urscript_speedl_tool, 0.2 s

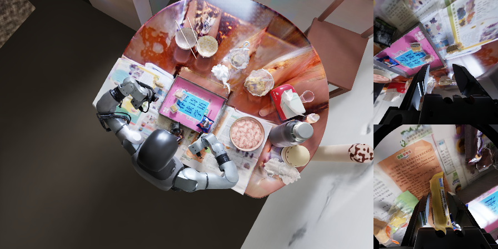R 69 1292 74, -24 97 4, -55 -16 82, 34. L -158 1164 293, 24 94 23, -59 -5 81, 46. Camera 1320, 0 99 12, 100 0 0

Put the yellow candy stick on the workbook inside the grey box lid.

speedl(in_tool([0.000, -0.001, 0.002, 0.00, -0.02, 0.00]), a=5) # right
rq_move(175) # right
speedl(in_tool([0.000, 0.000, 0.000, 0.00, 0.00, 0.00]), a=5) # left
rq_move(115) # left
